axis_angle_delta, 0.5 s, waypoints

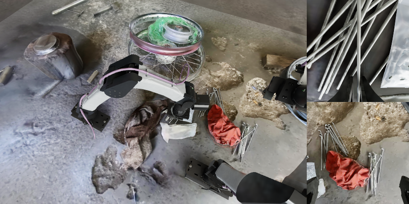R 284 -358 311, 46 0 -89, 0 -100 1, 90. L 189 -78 16, -2 3 -100, 24 -97 -3, 7. Camera -87 -87 714, 39 19 -90, 45 -89 0

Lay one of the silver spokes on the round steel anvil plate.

right position: 0.0 0.0 0.0
left position: 0.0 0.0 0.0; gripper: 0.0
